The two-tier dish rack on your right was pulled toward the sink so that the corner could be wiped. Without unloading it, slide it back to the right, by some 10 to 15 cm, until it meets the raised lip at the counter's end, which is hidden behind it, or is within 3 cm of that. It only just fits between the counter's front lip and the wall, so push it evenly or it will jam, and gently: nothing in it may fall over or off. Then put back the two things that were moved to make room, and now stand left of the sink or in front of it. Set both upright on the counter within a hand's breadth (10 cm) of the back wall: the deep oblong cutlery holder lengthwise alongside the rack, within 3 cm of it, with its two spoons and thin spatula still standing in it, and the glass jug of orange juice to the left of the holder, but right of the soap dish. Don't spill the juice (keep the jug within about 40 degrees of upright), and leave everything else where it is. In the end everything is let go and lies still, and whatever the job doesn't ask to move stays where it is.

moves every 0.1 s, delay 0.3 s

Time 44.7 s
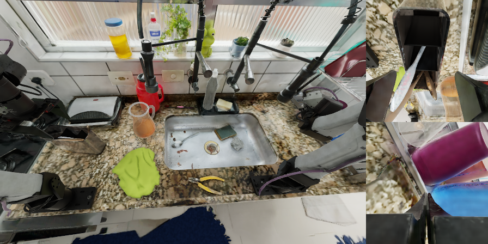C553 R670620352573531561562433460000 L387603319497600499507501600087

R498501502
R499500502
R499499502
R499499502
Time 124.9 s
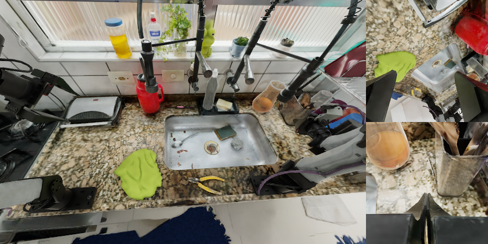C553 R643620351513519597599500487000 L408581326514590540536457583086

R513516520501514500500
R520506521503512499500
R526497514504510498500
R524499506502508499500
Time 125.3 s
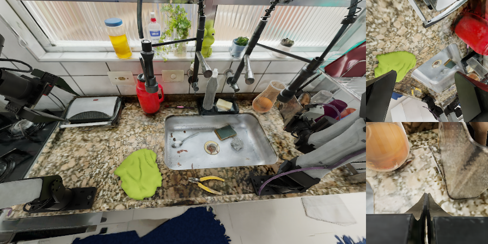C553 R640629358519524595598502480000 L408581326514590540536457583086

R521503500501506501500
R520507497499505502500
R519510496498504502500
R515510497498503503500
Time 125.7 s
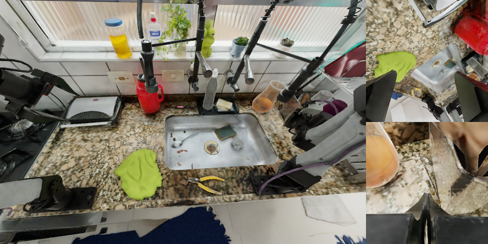C553 R645628364524520595597500475000 L408581326514590540536457583086

R512513497497502504500
R511516497496501504500
R506517496496501504500
R502518495495501505500
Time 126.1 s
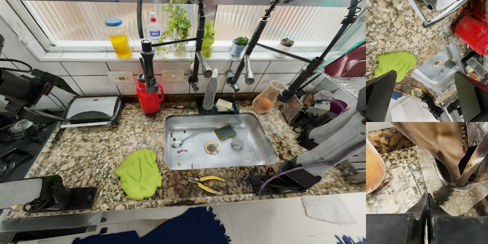C553 R652626365529516594596498471000 L408581326514590540536457583086

R494518493495501505500
R489517491495501504500
R486510480496500504500
R483505469496499504500
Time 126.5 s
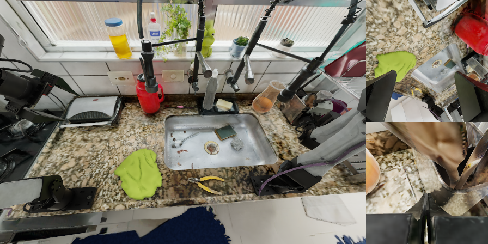C553 R655625365529516595596499471000 L408581326514590540536457583086

R484489458496495503540
R489476453497492502540
R488474456496488503540
R484483460494485507540
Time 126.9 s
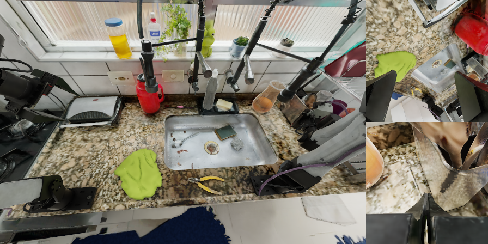C553 R652626361528518594596500472000 L408581326514590540536457583086

R477507476491485511540
R479518489492488512525
R481523497493492512507
R486520498495496510500
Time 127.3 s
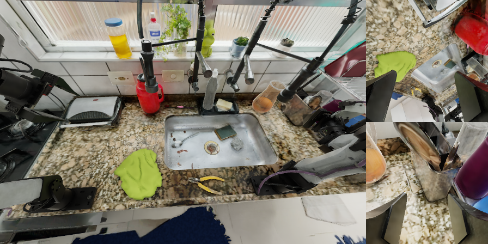C553 R655609347524512596597492477070 L408581326514590540536457583086

R491515499496498507500
R493512499497499505500
R495510498498499504500
R497507499498500503500
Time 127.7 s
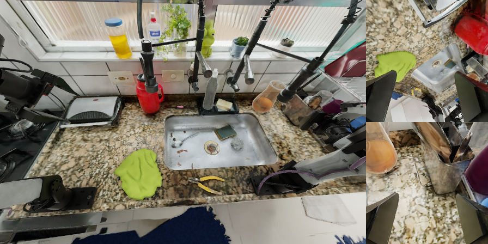C553 R652611345516517597599497484086 L408581326514590540536457583086

R497506499
R499505499
R499503500
R500502500
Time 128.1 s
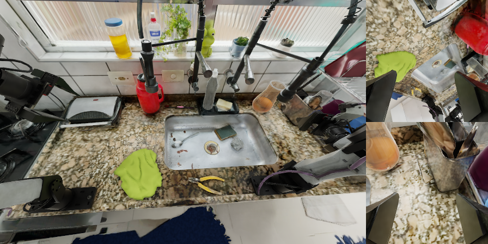C553 R651613345515519597599500485086 L408581326514590540536457583086

hold
hold
hold
hold
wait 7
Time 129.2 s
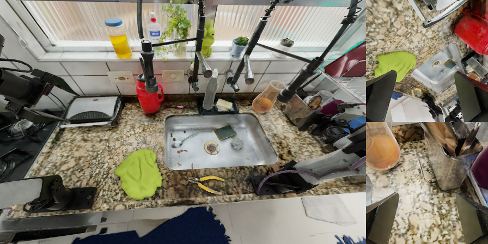C553 R650613345514520597599501485086 L408581326514590540536457583086

hold
hold
hold
hold
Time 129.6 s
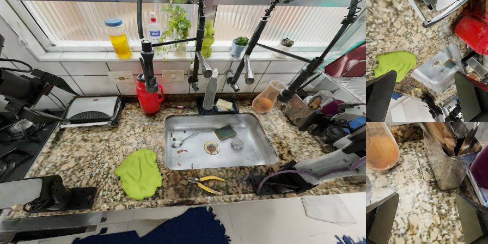C553 R651613345515520597599501485086 L408581326514590540536457583086

hold
hold
hold
hold
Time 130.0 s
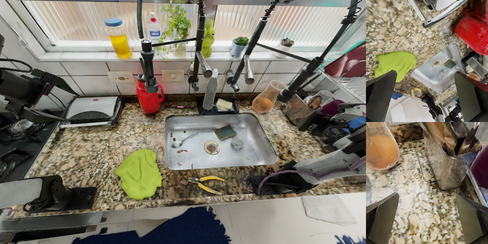C553 R650613345515520597599501485086 L408581326514590540536457583086

hold
hold
hold
hold
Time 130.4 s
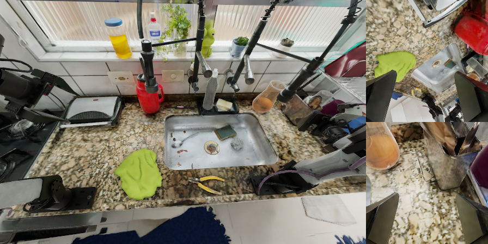C553 R650613345515520597599501485086 L408581326514590540536457583086

done
